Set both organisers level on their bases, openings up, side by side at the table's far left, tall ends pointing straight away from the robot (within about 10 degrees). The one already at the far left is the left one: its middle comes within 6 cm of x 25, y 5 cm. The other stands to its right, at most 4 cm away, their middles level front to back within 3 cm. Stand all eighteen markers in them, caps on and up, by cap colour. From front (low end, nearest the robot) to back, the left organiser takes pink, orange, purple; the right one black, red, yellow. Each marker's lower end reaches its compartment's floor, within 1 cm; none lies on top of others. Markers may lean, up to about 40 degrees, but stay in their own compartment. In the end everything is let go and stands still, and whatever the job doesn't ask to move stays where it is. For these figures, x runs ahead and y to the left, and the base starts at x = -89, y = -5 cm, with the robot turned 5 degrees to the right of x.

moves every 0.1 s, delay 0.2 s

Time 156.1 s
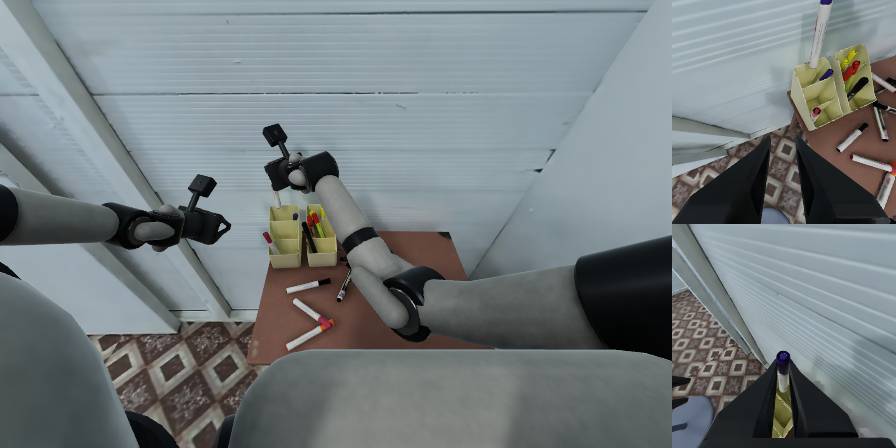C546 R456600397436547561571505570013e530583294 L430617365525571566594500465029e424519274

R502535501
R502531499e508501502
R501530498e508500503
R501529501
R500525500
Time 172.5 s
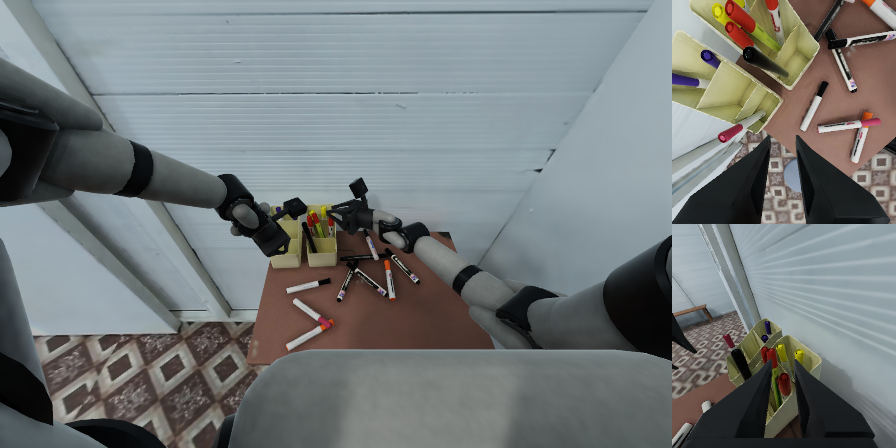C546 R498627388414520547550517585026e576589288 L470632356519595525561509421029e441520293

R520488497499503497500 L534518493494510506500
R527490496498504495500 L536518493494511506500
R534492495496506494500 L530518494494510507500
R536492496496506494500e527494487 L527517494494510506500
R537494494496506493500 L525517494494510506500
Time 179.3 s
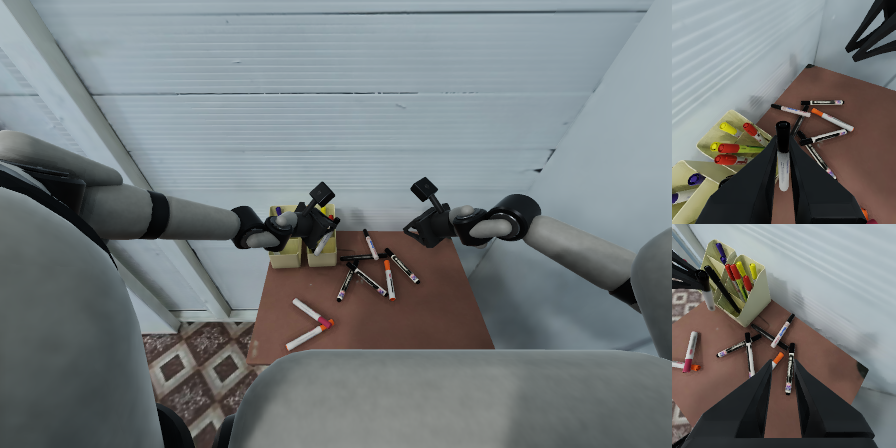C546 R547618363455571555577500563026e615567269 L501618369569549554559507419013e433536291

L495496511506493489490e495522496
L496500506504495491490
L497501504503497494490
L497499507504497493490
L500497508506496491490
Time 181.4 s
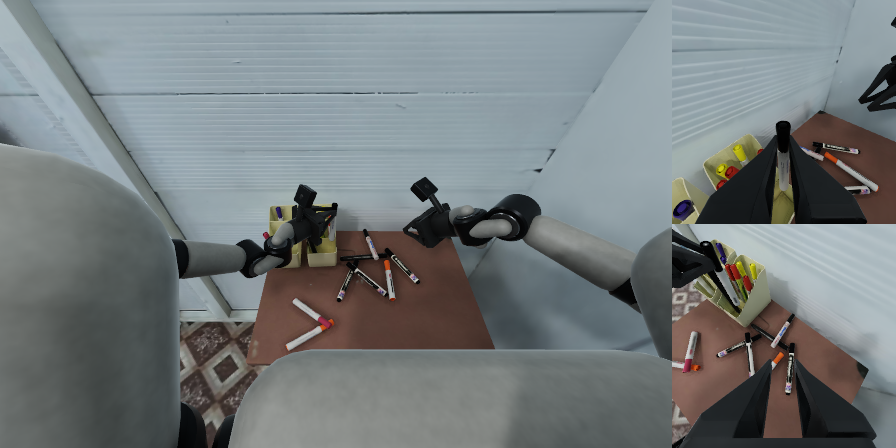C546 R547618363455571555577500563030e615567269 L499616377570514570571499429013e434556290

L502534496
L504534496
L504529497
L504524497
L504515497
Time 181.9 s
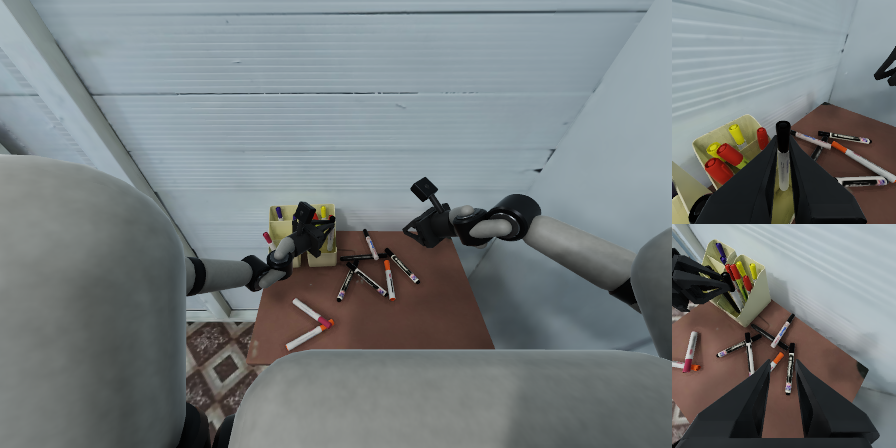C546 R547618363455571555577500563030e615567269 L498631377570514570571500430013e438565291

L502509498
L502503499500502500514
L502501499500501500511
L501500499500501500509
hold
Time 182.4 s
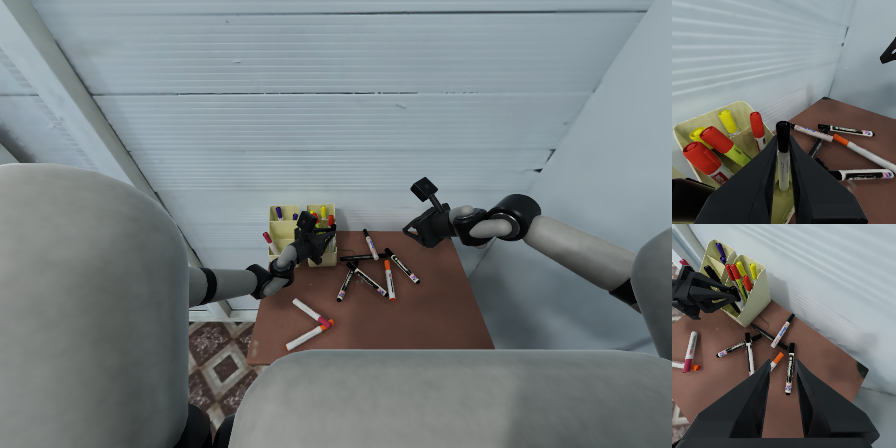C546 R547618363455571555577500563030e615567269 L499636377570514570570500429023e441569291

hold
hold
L501496499
L501491500
R497500499499499498500 L500484501498499502500
R494501499498499496500 L498478501496498503500
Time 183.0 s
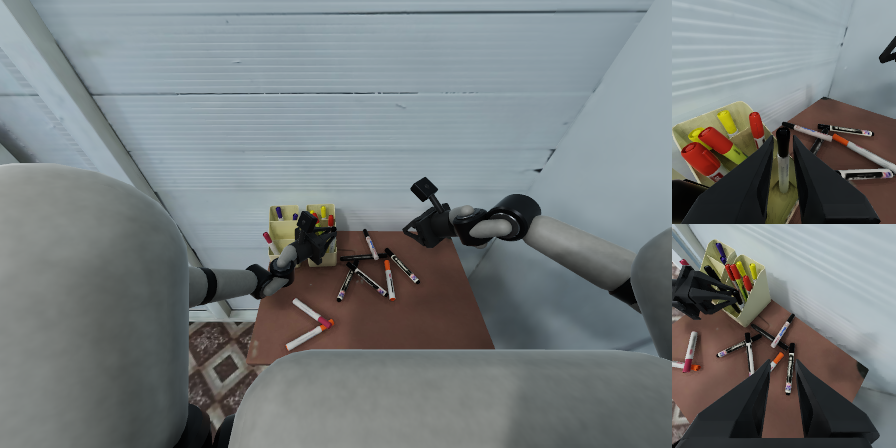C546 R547618363455571555577500563030e614568270 L500635376571514569569499428023e439567290

R485504499497498493500 L488472502494496506507e477465495
R475507499496497491500 L479471499491495509507e474457492
R469511499496497491500 L472475494491495510505
R466511500497497492500 L468479492492495509500
R469511500497497493500 L471483492492495508500
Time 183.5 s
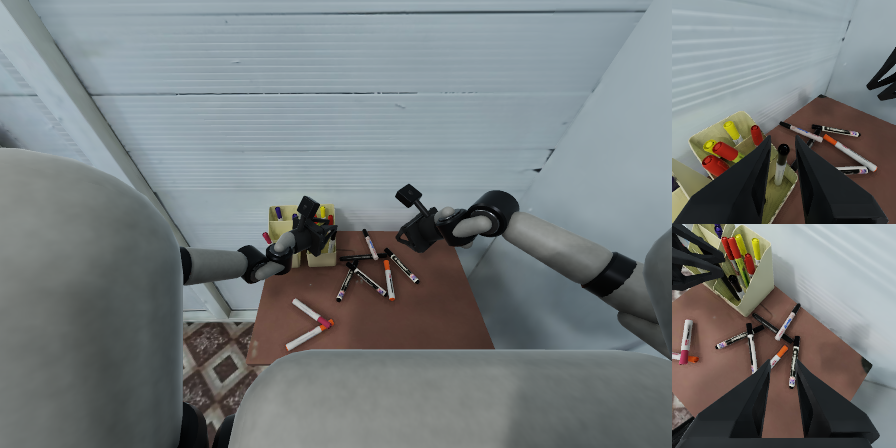C546 R539625360465581546575494566030e607573276 L495623373566532568572498431029e430551287

R469513500497497493500e468523515 L471485491492495508500
R470515501498498493500e465525513 L470485489492495508500
R465519496496498495500 L467485488491495509500
R468524494495497493500 L468487489491495509500
R473522498496497493500 L473487491492496508500
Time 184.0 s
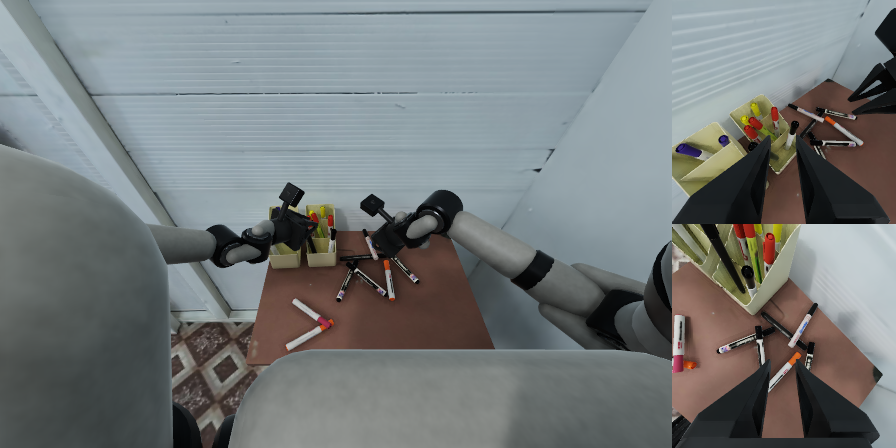C546 R526633359473588540571490570030e593581284 L483618368557550565576498435029e424537282

R477514503498498494500e470510510 L478490491493496506500
R484507504499499496500e477509505 L485493493495497504500
R484509500498498498500 L489495494495498504500
R489513498497498497500 L491497494495498504500
R491512498498498497500 L492496496496498503500
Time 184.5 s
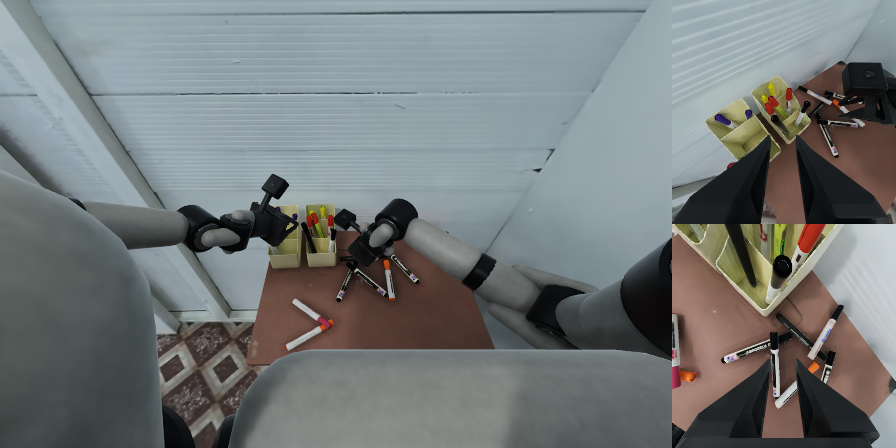C546 R516642359481591536568485572030e581586288 L473615364548562562579499439029e422527277

R492506502499499498500 L493497496496498503500
R491503502e488503502 L495498496497498502500
R492503502499499499500e489503501 L496497496498499502500e497498495
R493503498 L497499496
R495504499 L496498499498498502500
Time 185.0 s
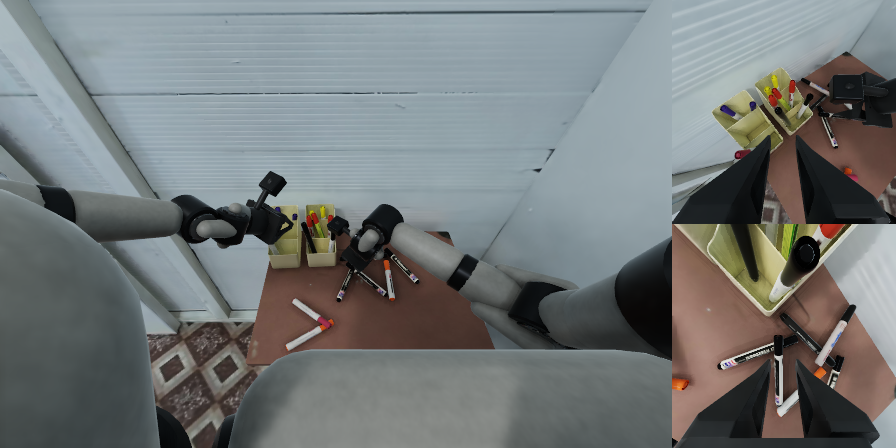C546 R514647359486593534566483573030e576587290 L471613363544567559580499440029e422524275

R497506499499499499500 L496501497497498502500
R497507500 L497499497497498502500
R495503500 L498498498
R494499501 L499497500
R495498501
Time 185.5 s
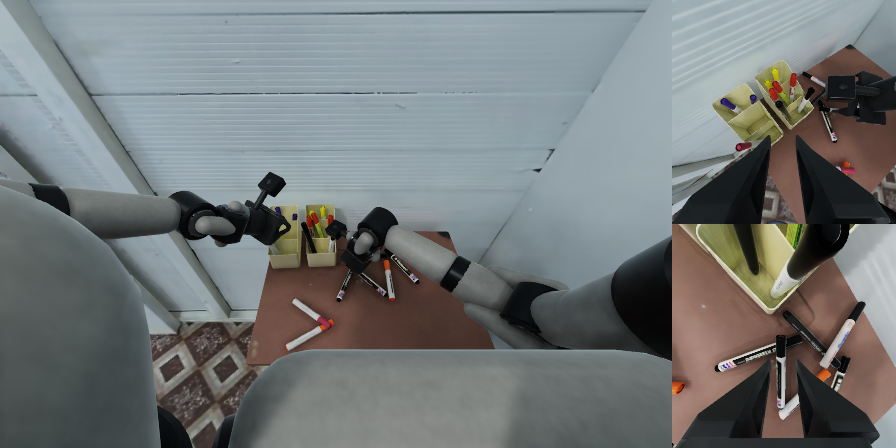C546 R514650359488594532566483573030e574587290 L469614362542570557581499441029e422524275

R496498500
R497498500
R497498501
R498498501
R499498501
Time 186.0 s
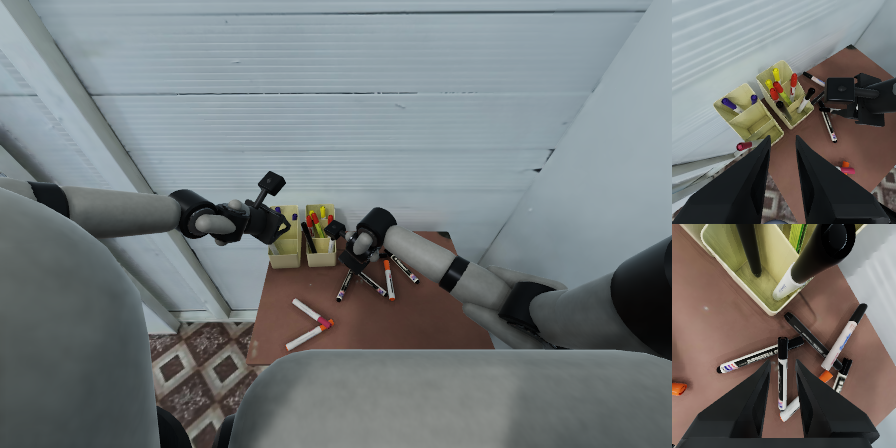C546 R513650359487594532566484574030e574587290 L469614362541571557581499442029e422523275

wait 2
R500510503503499504500 L494498502500499500500
R499521507507498509500 L489498503500497500500
R502527505508498510500 L476497507500494500500
R506531501507499508500 L467496510500492500500
R502520499503499505500 L460497511500491500500
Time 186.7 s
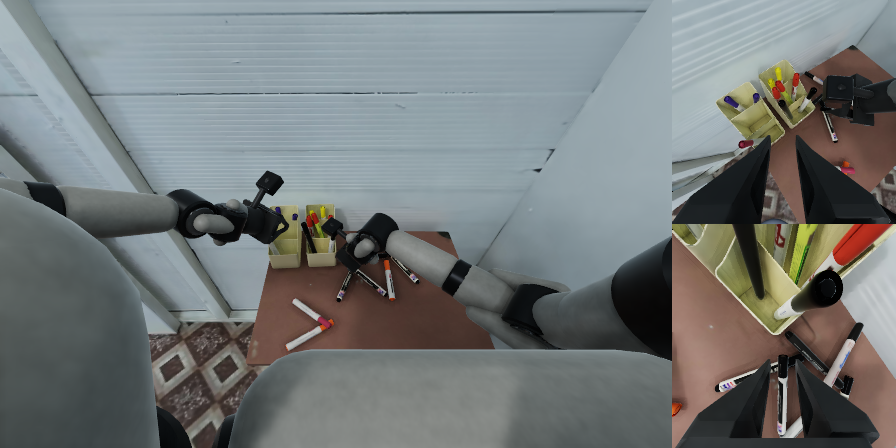C546 R510654363475588541565484574030e575588289 L466613363540571559583499445029e421523274

R501511498 L461498509500491500500
R500503500499500500470e496504497 L473499506500494500500
R499499501500500500470e497504496 L482501503500497500500
R499494498500501501483 L493501501
R499489497500501501483 L498500500
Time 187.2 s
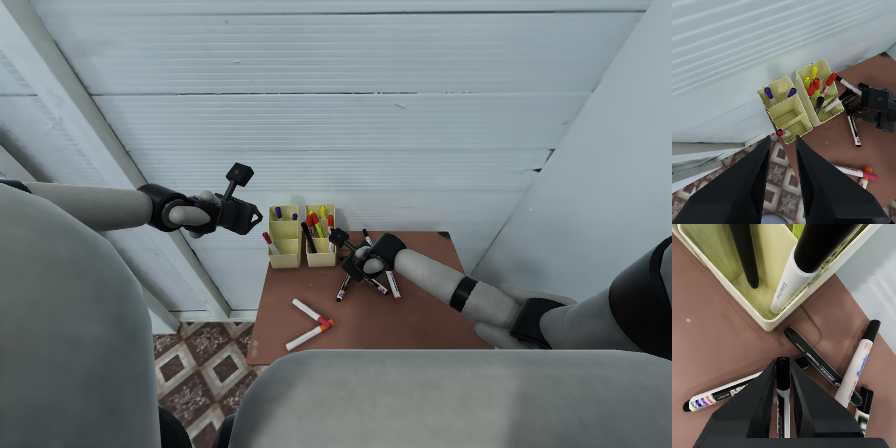C546 R511660363471585543564484575018e578591285 L449612367530571564590501457029e420522272

R499479500503501505483
R501475500504501507490
R501475499507501511490
R496475498510501514490
R494475497510501515490
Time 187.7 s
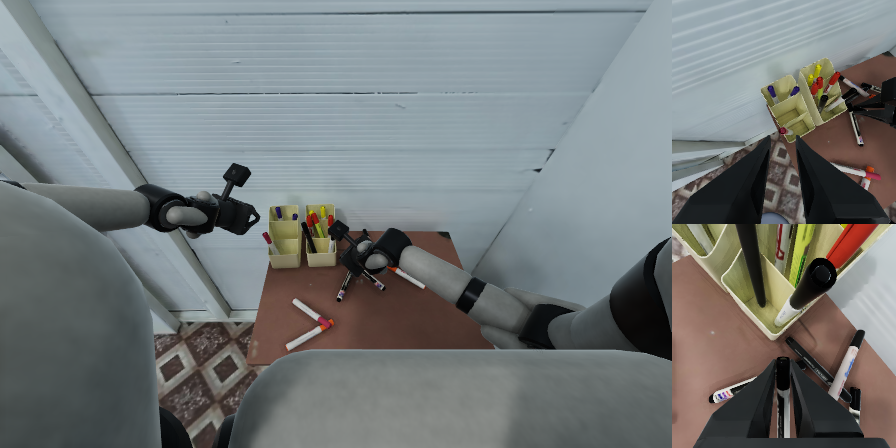C546 R507648364459576550566487574018e582592281 L449612367530571564590501457029e420522271

R491474497509500515490
R487470499510500516490
R484468498511500516490e502510480
R491483497506500509490e499508485
R490484497506500508490
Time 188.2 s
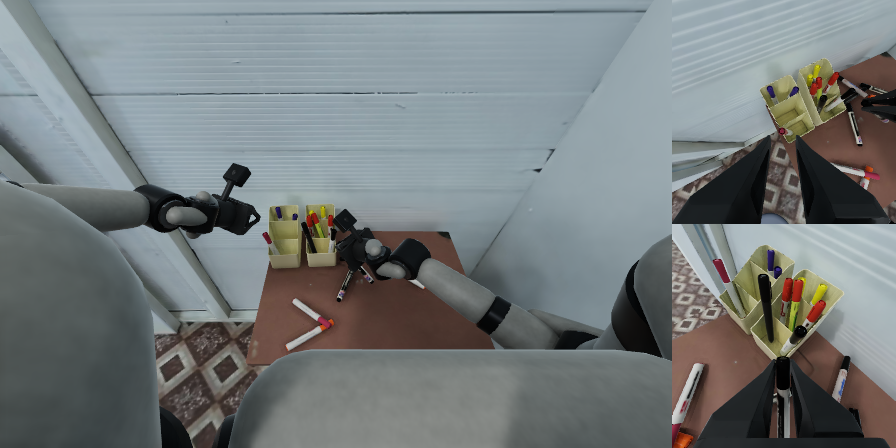C546 R501634364442553561568491573018e586595274 L449612367530571564590501457029e420522271

R485474500509500512490
R488478499507500510490
R488479500507500510490
R483472502510500513490
R486480501507499509490
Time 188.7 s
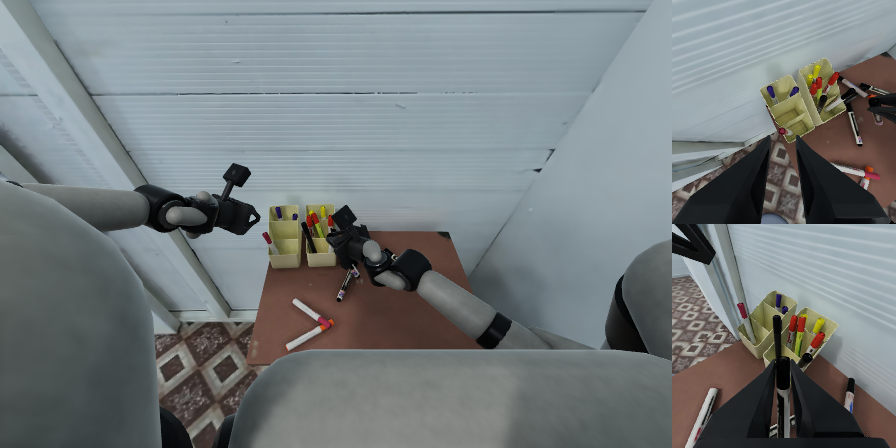C546 R496625363434535566569493572018e584598269 L449612367530571564590501457029e420522271

R486484501507500509490
R484481502510500511490
R487487501506500509490
R488487502506500509490
R488487503508500510490
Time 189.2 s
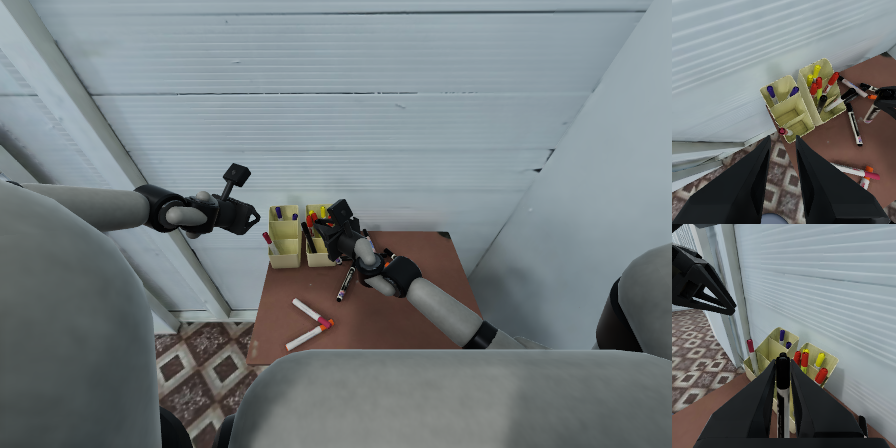C546 R488614364429512569569493572018e579601267 L449612367530571564590501457029e420522271

R489490502507500509490
R492492504507501508490
R493493505508501508490
R493496504506501508490
R495497503504501506490
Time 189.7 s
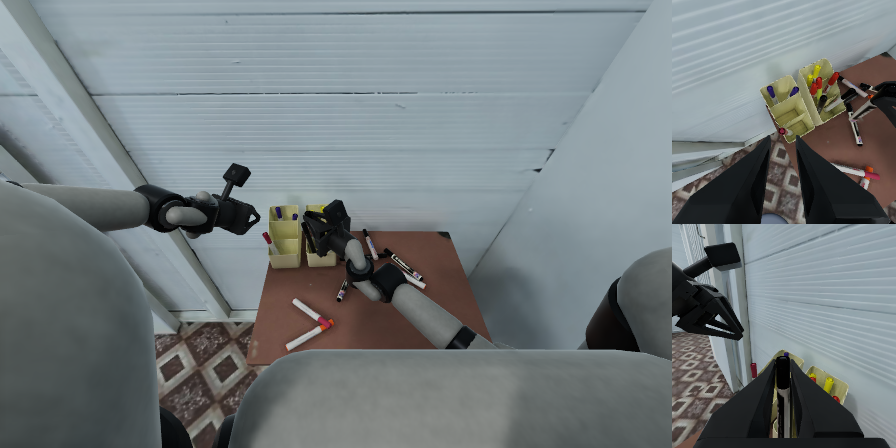C546 R482609366428490569569493572018e571604267 L449612367530571564590501457029e420522271

R497498504505501506490
R497498506507501508490
R497501506506501507490
R497501504504500506490
R499499504504501505490
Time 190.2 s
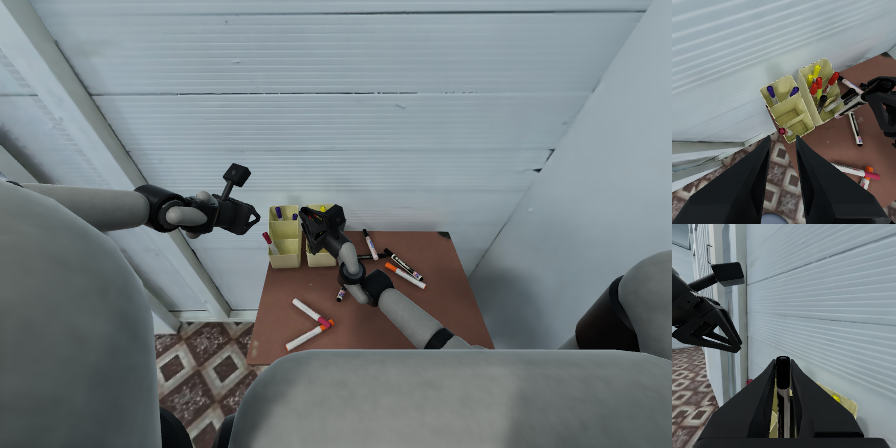C546 R480608368431472566570493571018e563605269 L449612367530571564590501457029e420522271

R501501503502501503490
hold
hold
hold
hold
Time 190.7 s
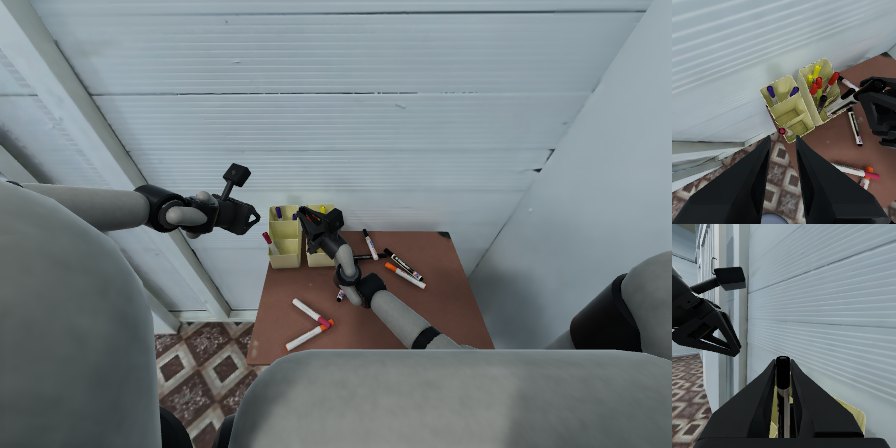C546 R479608368431468565571493571018e559605270 L449612367530571564590501457029e420522271

hold
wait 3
R500503500 L494500500500499500500
R501507500 L488502499500498499500
R501518499 L475505498500496500500
R501526499 L467507496499496500500
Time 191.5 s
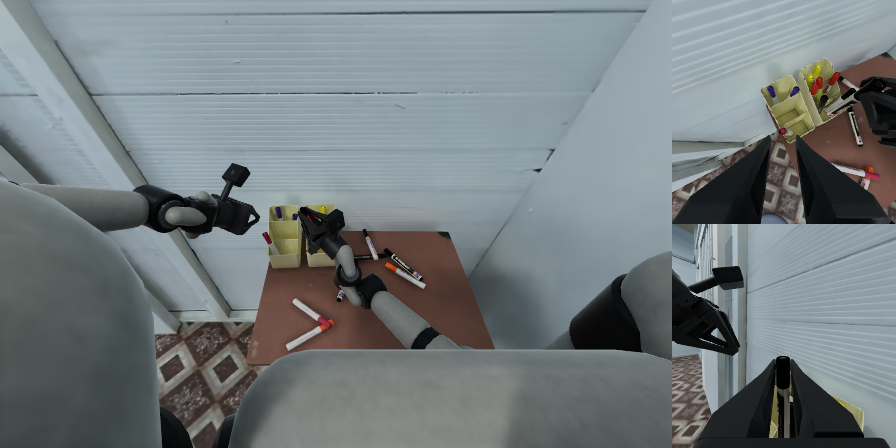C546 R480611369432468566571494570018e557605271 L446612367530570565591500458029e420522271

R499519499 L478505497
R498517498 L478505497500497500500
R498519500 L473506497501497500500
R498526500 L474507496500497501500
R497518500 L478506495499497501500
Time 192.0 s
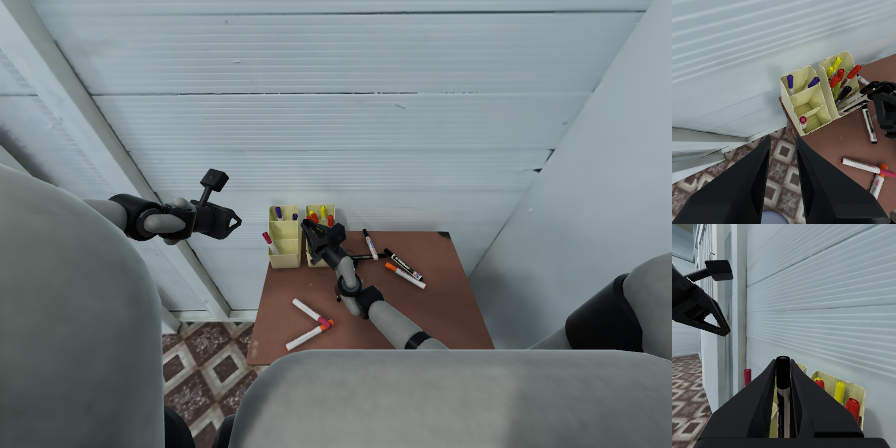C546 R481623368433468567571495570018e553604273 L434615366527570566593499463029e419523269

R496506502 L493501498
R496500503
R497497502501500500514 L502499501
R498496501501500500508 L502499501
R500496501501500500506 L502499500
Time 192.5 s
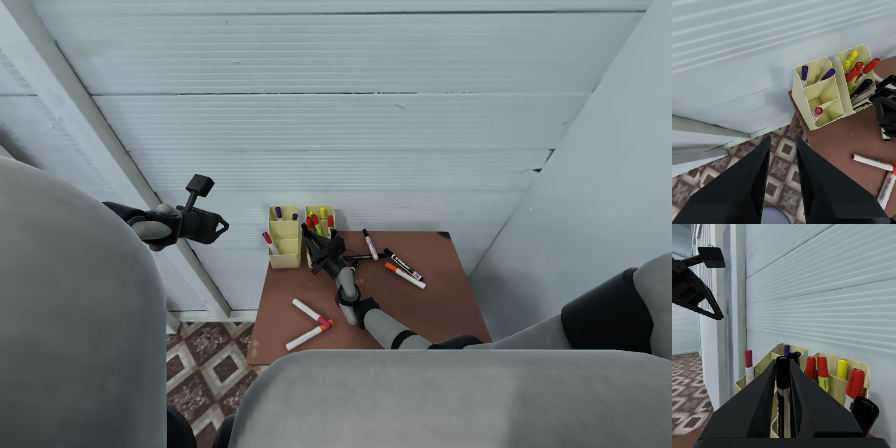C546 R480630368432469567571495570018e547602277 L428617365524571566594500465029e418524268

R500497501
R500498501
R500498501
R500494502
R499489502
R500482504498500497500
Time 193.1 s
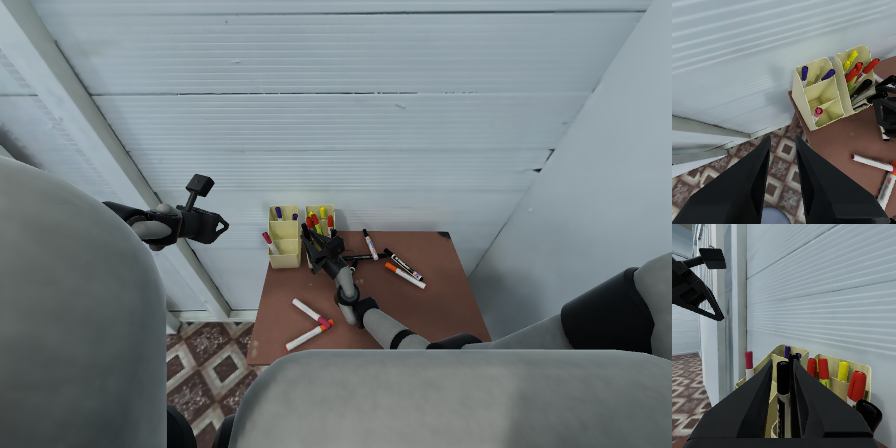C546 R480629368432468566571494570025e548603276 L428617365524571566594500465029e418524268

R503483504496500495500
R508487501494499491500
R510492501491498487500
R515492500490498485500
R517493502490498485500
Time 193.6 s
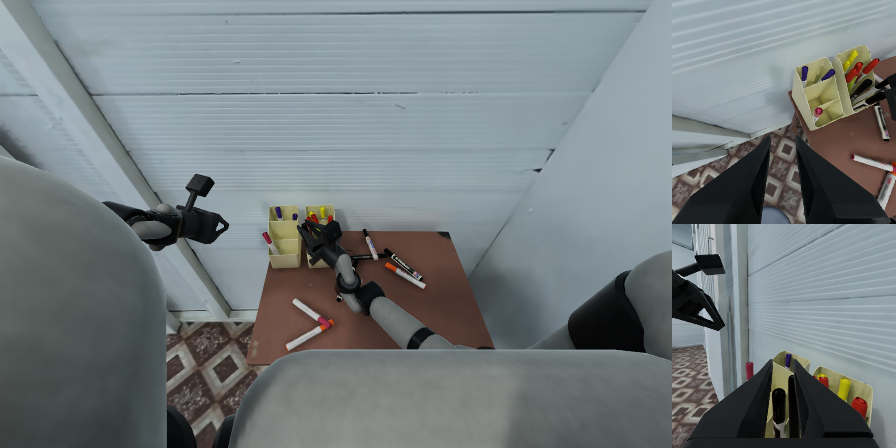C546 R480620369426485566567492573025e562603272 L428617365524571566594500465029e418524268

R520498500489498485506
R523501500488498484506
R525502499488497485500
R527503499489498485500
R529506498488498485500
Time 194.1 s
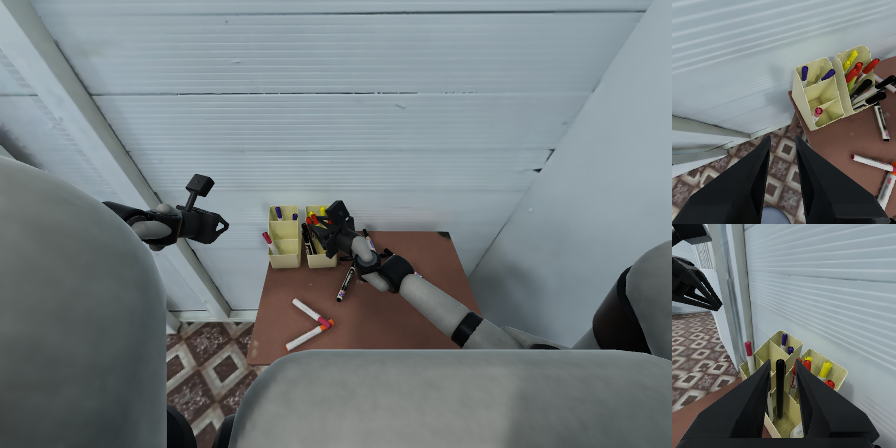C546 R489619369424515563563491577030e579598273 L428617365524571566594500465029e418524268

R530508496487497485500
R531509497487498486500e521482506
R532510497487498486500e518482506
R533511497487499486500
R534511497487499486500
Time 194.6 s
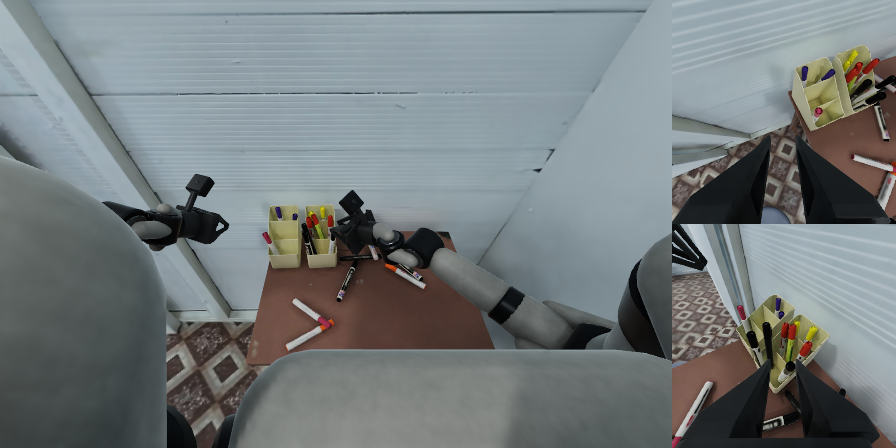C546 R505626368432551552558495581030e592588278 L428617365524571566594500465029e418524268

R534511498488499486500
R533512498488500486500
R533515498487500485500
R534518497486501485500
R531517497487501485500
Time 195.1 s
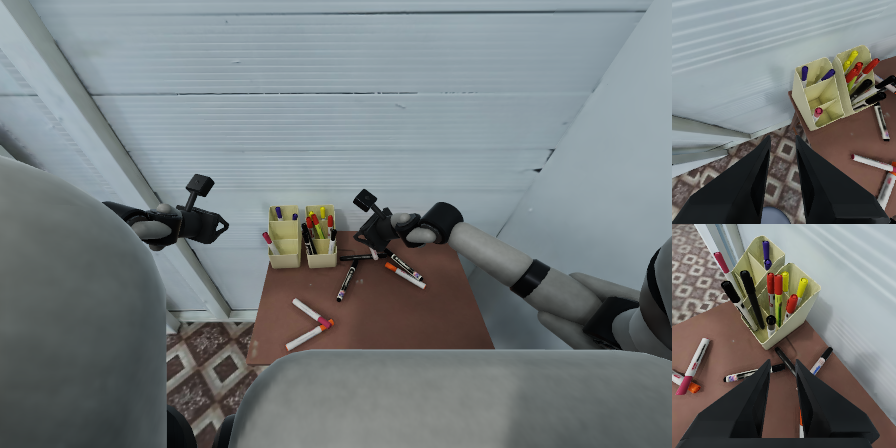C546 R520632368446574540557498582030e596580283 L428617365524571566594500465029e418524268

R528516497487501486500
R526515498487501485500
R522513499488501485500
R517512499489502485500
R515512499490502486500
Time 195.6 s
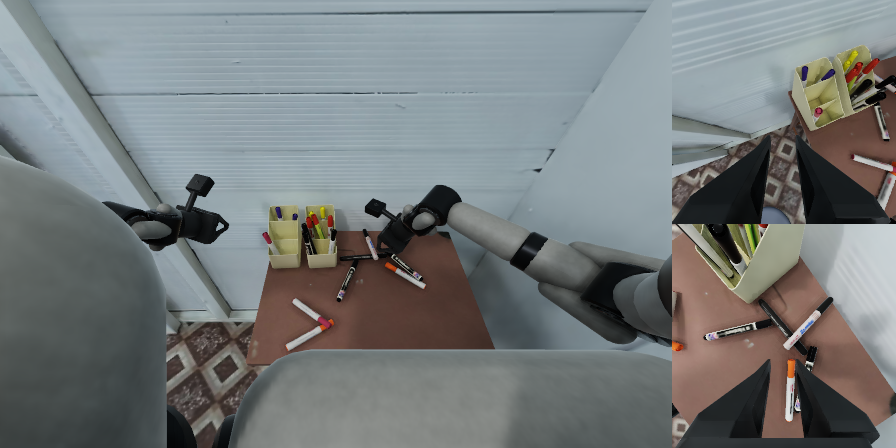C546 R535642366470593520559502580030e593572291 L428617365524571566594500465029e418524268

R507506499494501492500
R505505500494501491500
R507508499492501489500
R503506499493501491500
R500503500496500494500
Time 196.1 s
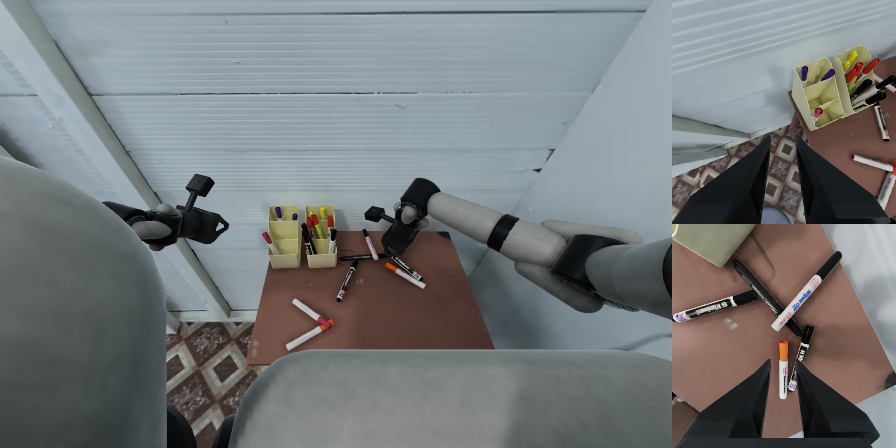C546 R542649366492599506562501578030e584568299 L428617365524571566594500465029e418524268

R501505500497500495500
R502507498496501495500
R502506497496501495500
R499504499497500497500
R499504499498500498500
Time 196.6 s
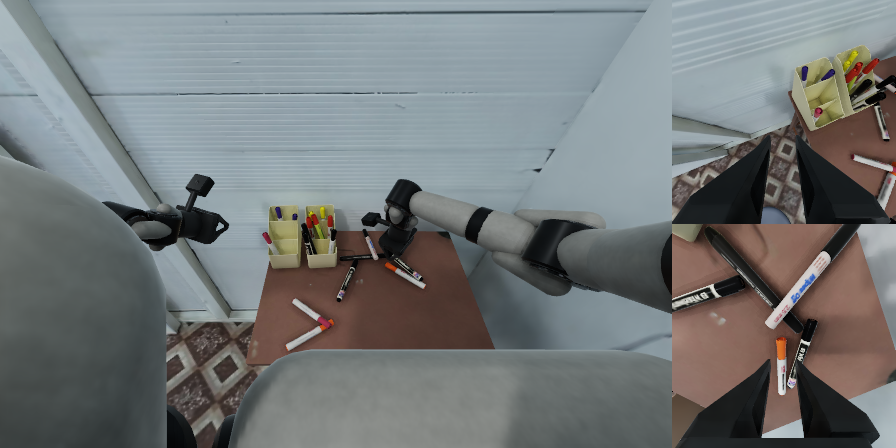C546 R542653366500600500563500578030e577566303 L428617365524571566594500465029e418524268

R500503499
hold
Re498494502
Re499494502
R501498501
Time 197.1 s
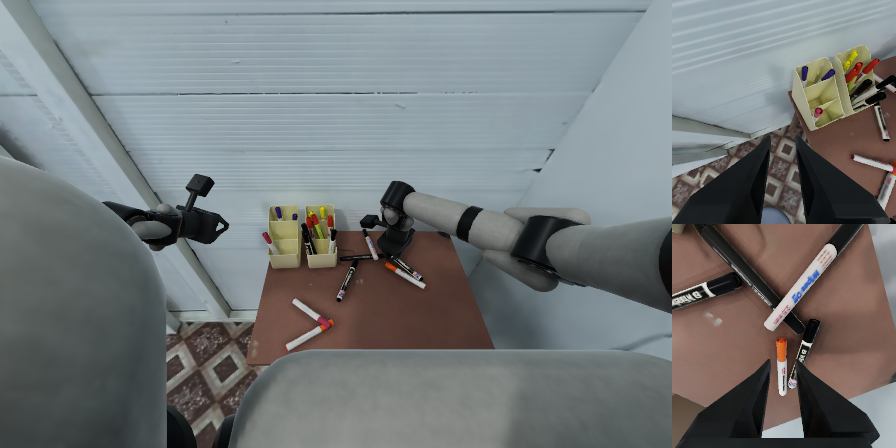C546 R542654365501600498563501577030e574566304 L428617365524571566594500465029e418524268

R500497502
R500498501
hold
hold
hold
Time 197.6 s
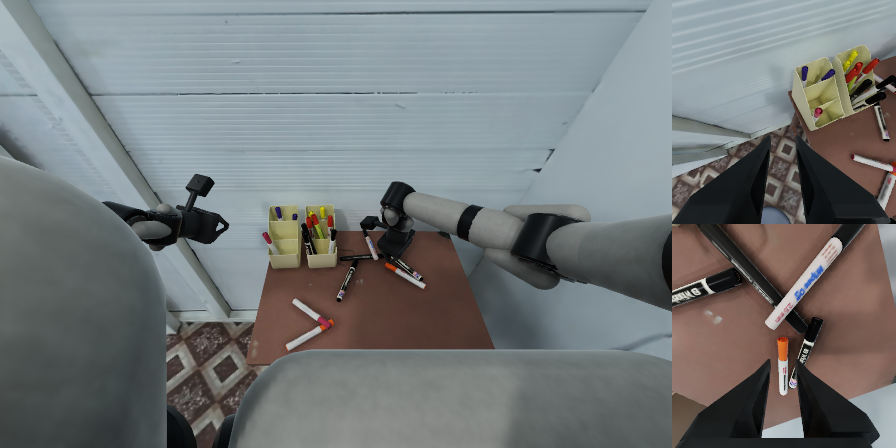C546 R543654365502600499563500578030e574565304 L428617365524571566594500465029e418524268

hold
hold
R499509499501500493496
R497519498501500486500
R493522495500499484500
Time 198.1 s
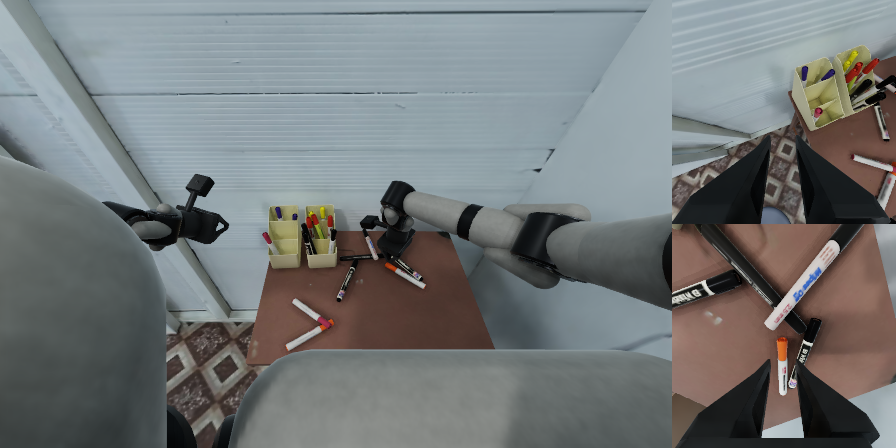C546 R543655366505600500563497577029e570565304 L428617365524571566594500465029e418524268

R493522492499499485500
R497514495499499491500
R496508496
R497503499500500501474
R502501498500501500474
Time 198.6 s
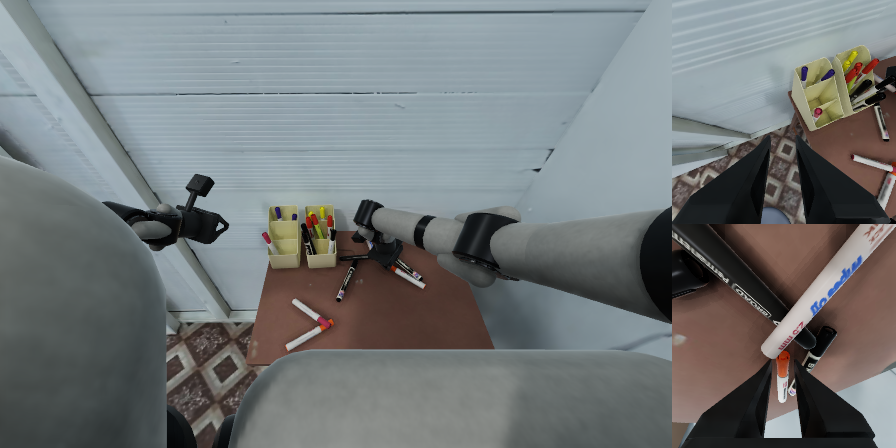C546 R540663365525597501560484578027e555567306 L428617365524571566594500465029e418524268

R503501498499501500486
R502502497499500500486
R501501497499500500486
R500495497
R500488497500500502490
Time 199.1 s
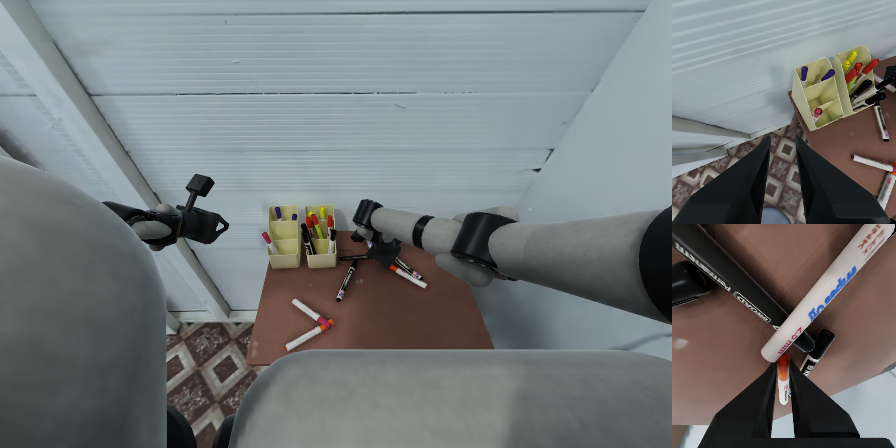C546 R541663366525597501560483578015e557567306 L428617365524571566594500465029e418524268

R498475498502498504490
R501464500504496506490e542486498
R498456501506495509490e548482496
R496452501508495510490
R487452500509494511490
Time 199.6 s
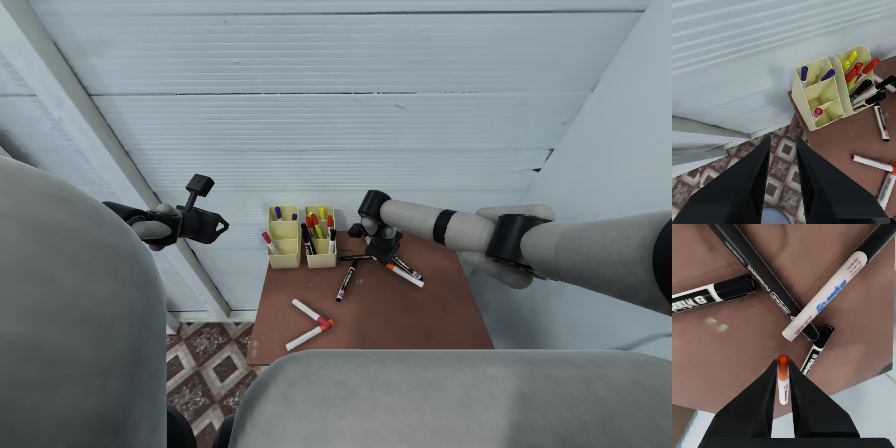C546 R536652363512599505557489581015e569566304 L428617365524571566594500465029e418524268

R480454500510494512490
R473456502510496512490
R469458502509497511490e511494497
R465463500508497510490e503497500
R462462505510497510490
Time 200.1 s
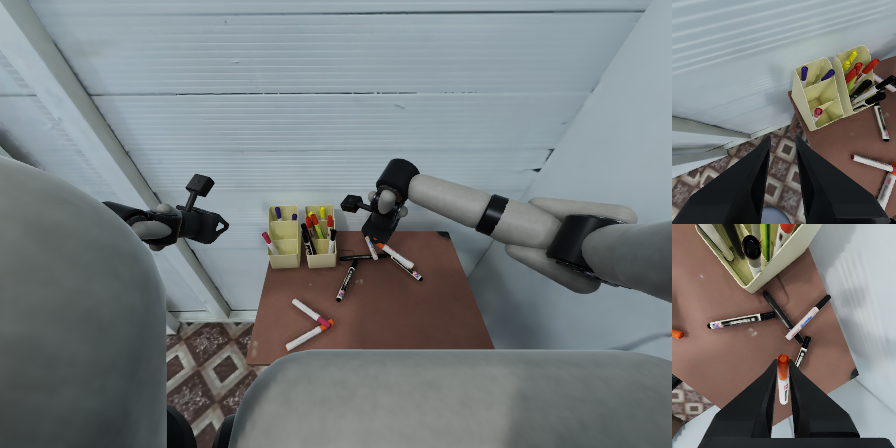C546 R522627363488597523553487584015e583564301 L428617365524571566594500465029e418524268

R457460509512498511490
R453465505510499511490
R449468504509499511490
R449469506509500511490e474513504
R456473507509502510490
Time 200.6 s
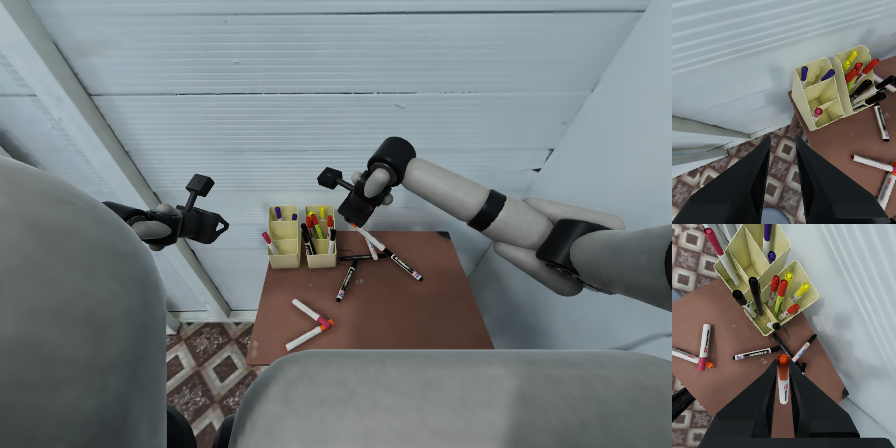C546 R504611367472588539554481582015e579567301 L428617365524571566594500465029e418524268

R461478507508502510490
R464482506507502509490
R479488505504501505490
R478489506504502505490
R472487510507504507490e472517494
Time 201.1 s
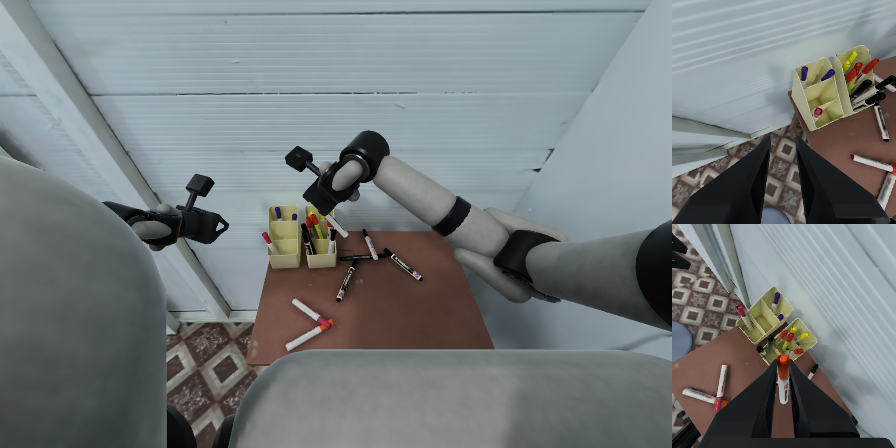C546 R486600370461577550560480578015e566575302 L428617365524571566594500465029e418524268

R467487510507505509490e467521492
R461489506506504512490
R462490511507505512490
R473495510506505508490
R473499509506506510490e469518484
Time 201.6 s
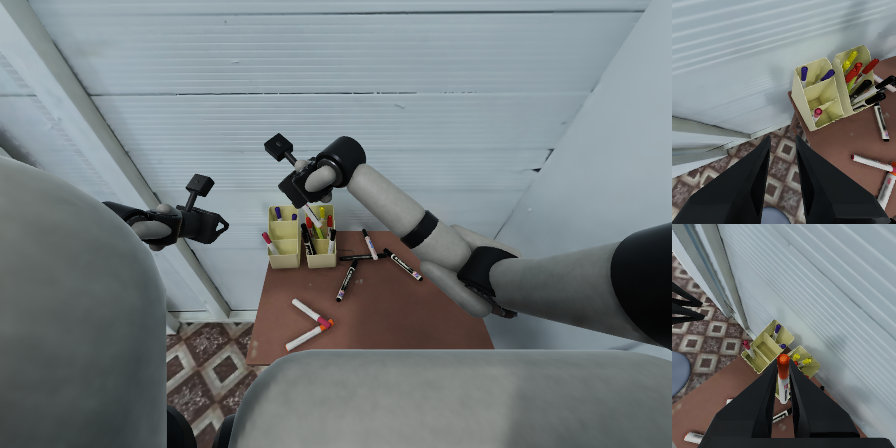C546 R472595376455564563569481569015e555581299 L428617365524571566594500465029e418524268

R471500512507508513490e465522479
R477505503502504510490
R484507505502504509490
R486505510505506510490
R488511508503506509490e476512481
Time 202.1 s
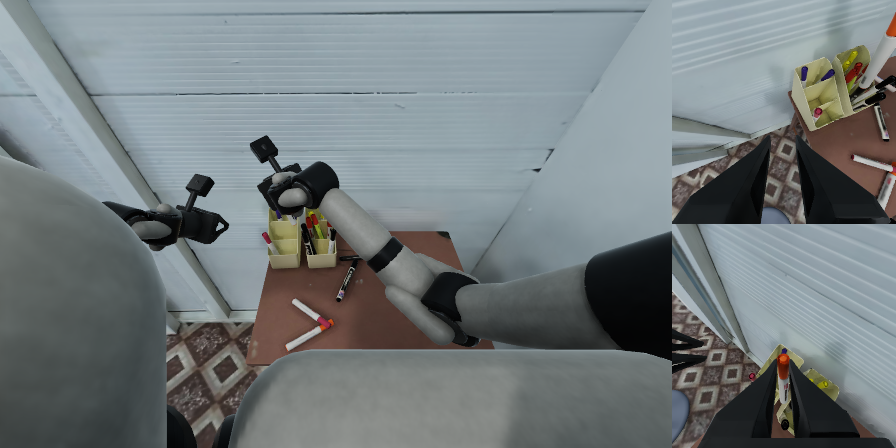C546 R461596380452549573578487561015e543588292 L428617365524571566594500465029e418524268

R492510506502505507490e477512480
R491507503501504508490
R492505502501503506490
R496504504501503505490
R498504505502503504490e486504488
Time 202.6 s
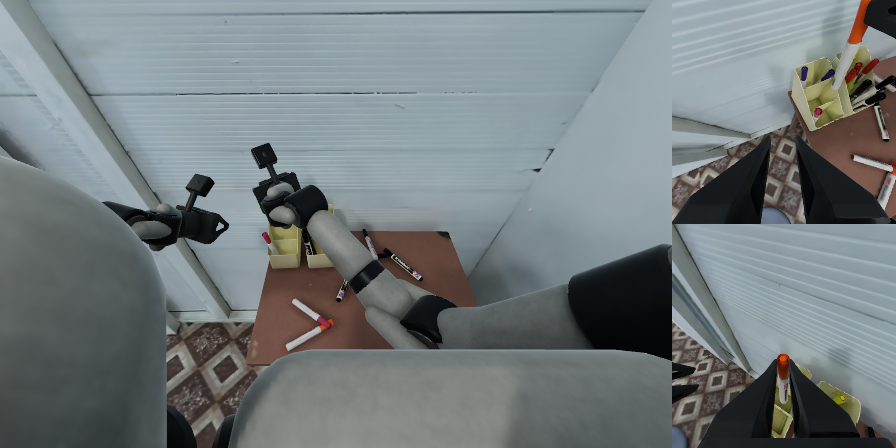C546 R457601383453540579585495553015e535592286 L428617365524571566594500465029e418524268

R498504504502502503490e484505486
R495506501500501505490
R496504501500501504490
R498501501
R498498501
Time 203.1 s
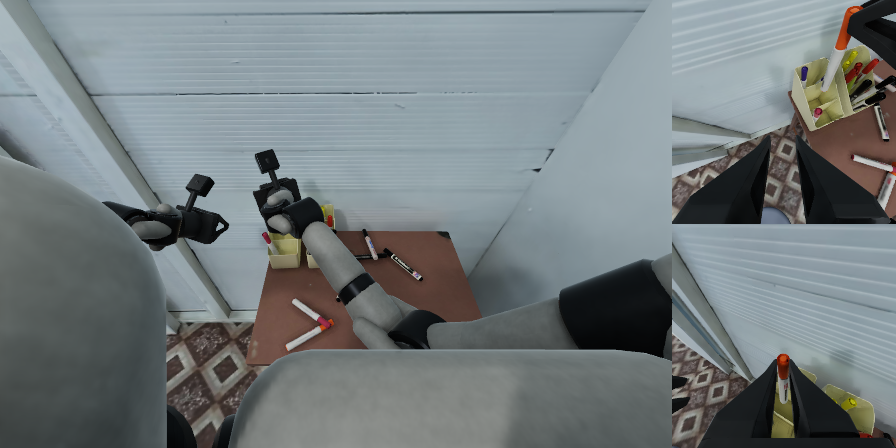C546 R457605385454535582587499549015e531594282 L428617365524571566594500465029e418524268

R498497501
R499497501
R499498501
R499498501
R499498500
R500498500
